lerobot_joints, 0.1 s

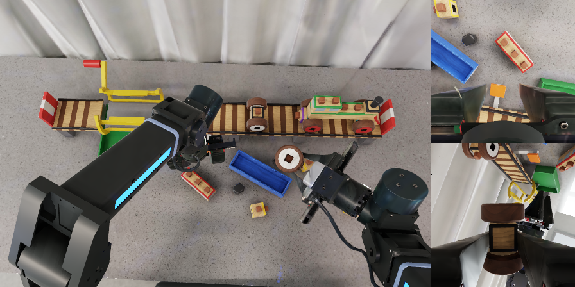R joints -5 76 21 26 -48 -45, 317 -146 252, 64 69 -34, -77 53 -36, 31. L joints -29 122 87 -51 3 -35, 356 43 141, 2 -9 -100, -11 99 -9, 46. Camera 150 3 845, 33 1 -94, -1 -100 -1
{"right_j1.pos": -4.8, "right_j2.pos": 76.2, "right_j3.pos": 21.3, "right_j4.pos": 25.8, "right_j5.pos": -48.2, "right_j6.pos": -44.9, "right_grip.pos": 38, "left_j1.pos": -28.7, "left_j2.pos": 122.5, "left_j3.pos": 87.2, "left_j4.pos": -50.5, "left_j5.pos": 2.9, "left_j6.pos": -34.9, "left_grip.pos": 55}

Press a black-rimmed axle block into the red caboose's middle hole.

{"right_j1.pos": -4.8, "right_j2.pos": 76.2, "right_j3.pos": 21.3, "right_j4.pos": 25.8, "right_j5.pos": -48.2, "right_j6.pos": -44.9, "right_grip.pos": 1, "left_j1.pos": -29.0, "left_j2.pos": 123.1, "left_j3.pos": 85.9, "left_j4.pos": -49.6, "left_j5.pos": -1.5, "left_j6.pos": -45.9, "left_grip.pos": 56}
